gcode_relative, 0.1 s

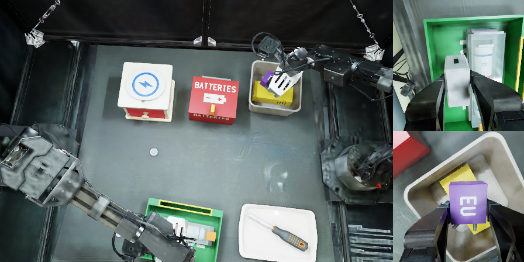R 245 -214 103, 17 22 -96, 82 -58 1, 42. L -238 78 77, 5 23 -97, 99 -13 1, 27. Camera -182 12 923, 30 0 -95, 4 -100 1

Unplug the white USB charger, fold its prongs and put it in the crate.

T1 G91 G1 X0.3 Y0.1 Z-7.6 A0.0 B-0.1 C0.1 S29.4
T2 G91 G1 X0.0 Y0.0 Z-3.9 A0.0 B0.0 C0.0 S14.6
